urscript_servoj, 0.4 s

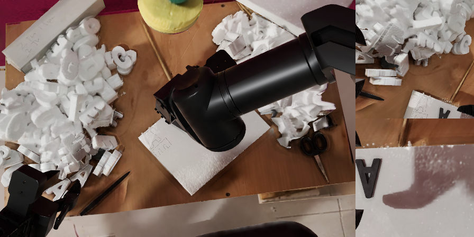R joints -99 -13 116 -107 139 -54 -39, 378 -13 76, 0 0 -100, -88 -47 0, 73. L joints 35 42 30 -158 29 76 -32, 293 257 138, 46 -39 -80, -64 -77 1, 40. Camera 160 51 1056, 22 -5 -97, -23 -97 0
servoj([-1.7320, -0.2344, 2.0312, -1.8755, 2.4292, -0.9420, -0.6734]) # right
rq_move(59) # right
servoj([0.6106, 0.7275, 0.5208, -2.7601, 0.5035, 1.3326, -0.5539]) # left
rq_move(146) # left

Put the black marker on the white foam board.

servoj([-1.7664, -0.2763, 2.0282, -1.9260, 2.4221, -0.9476, -0.6876]) # right
servoj([0.5639, 0.7864, 0.4858, -2.7614, 0.5244, 1.3862, -0.5580]) # left
rq_move(147) # left
